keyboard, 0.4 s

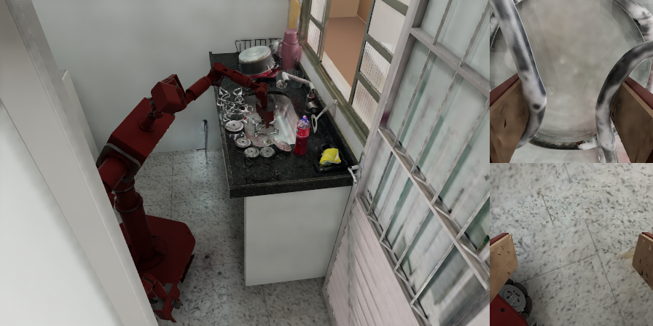R -324 1620 745, 30 95 -7, -23 0 -97, 74. L 134 1306 1831, 9 99 5, 50 0 -86, 41. Base. Head 45 46. Camera 1161, 0 67 74, 100 0 0

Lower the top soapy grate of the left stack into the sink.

L> d1 s1 z15
